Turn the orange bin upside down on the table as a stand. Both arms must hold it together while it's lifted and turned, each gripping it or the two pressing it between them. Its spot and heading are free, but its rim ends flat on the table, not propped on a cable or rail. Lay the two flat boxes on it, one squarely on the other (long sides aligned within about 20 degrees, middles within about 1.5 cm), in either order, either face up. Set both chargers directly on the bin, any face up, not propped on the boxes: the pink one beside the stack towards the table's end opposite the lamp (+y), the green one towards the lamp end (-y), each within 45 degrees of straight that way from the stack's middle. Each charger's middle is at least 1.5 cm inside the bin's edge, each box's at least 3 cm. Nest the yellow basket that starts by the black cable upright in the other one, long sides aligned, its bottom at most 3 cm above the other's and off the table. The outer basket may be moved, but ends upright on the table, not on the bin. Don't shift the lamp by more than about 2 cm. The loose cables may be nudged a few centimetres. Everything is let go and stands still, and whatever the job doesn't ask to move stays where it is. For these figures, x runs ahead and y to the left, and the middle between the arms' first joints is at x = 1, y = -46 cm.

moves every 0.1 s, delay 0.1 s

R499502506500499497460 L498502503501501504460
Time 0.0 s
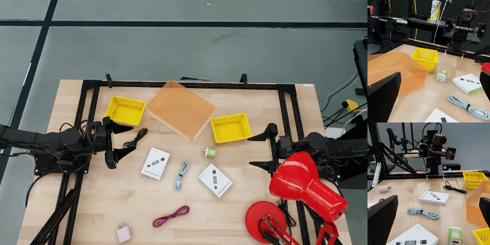C565 R556710322400503500501505600080 L454712333597507522523483404080

R499505511499498494460 L496504506502502508460
R499504507499498495464 L497503504502502507465
R499505507499498495484 L498503505502502507484
R499506511500498494494 L497504507502502509494
R499507514500497493500 L496506507502503511500
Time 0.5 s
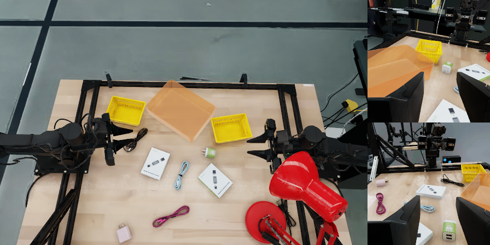C565 R555712328401512499499506600033 L453714336596519520522489403032

R499505509499497494500 L497505505502502509500
R499505510499498494500 L497504506502502508500
R499506511499498493500 L496506507503502510500
R499507514499498492500 L495506507503503511500
R499505509500497494500 L496505506502503508500
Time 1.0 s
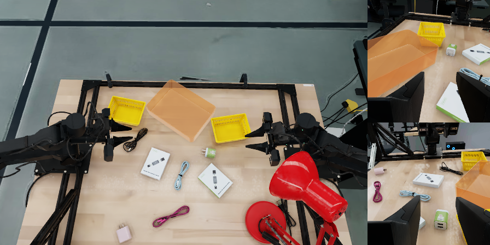C565 R555715334403523495496508600033 L450716340592535518520497402032

R499505510500498494500 L497504507502502508500
R499507511499498493500 L497506507502502510500
R499506514499498493500 L496506508502502511500
R499505511499498494500 L496504507502502509500
R499505510499498494500 L496505506502502509500
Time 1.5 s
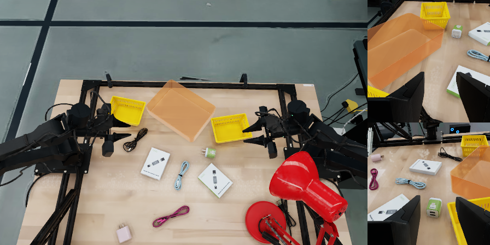C565 R554718339406534491494510599033 L449718343587547516517503401032

R499506511499497493500 L496506507502503510500
R499507514499498493500 L495506508502503510500
R499505511500498495500 L496504506502502508500
R500506510499498494500 L496505506502501509500
R499506511499498493500 L496506508502502510500
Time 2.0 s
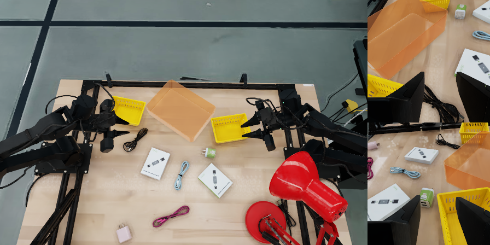C565 R554721345411544487492512599033 L446720346579560514511509401032

R499506513499498492500 L495506509502502511500
R499504511499498494500 L496504507501502508500
R500505511499498494500 L496504507501502508500
R499506512500498494500 L495505508502502510500
R499506513499498493500 L495505508503502511500
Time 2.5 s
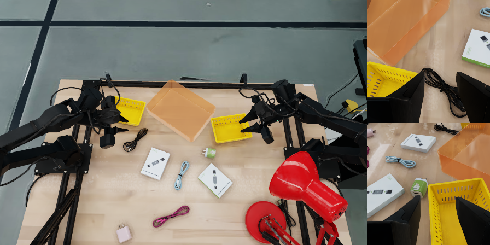C565 R554723352417554483489514598033 L444723351567573512505512401032

R499505511499498494500 L496504507502501509500
R500505511500498494500 L496504507502502508500
R500506512499498493500 L496505507502502509500
R499506513499498492500 L495505508502502511500
R499506511499498494500 L496504507501502509500
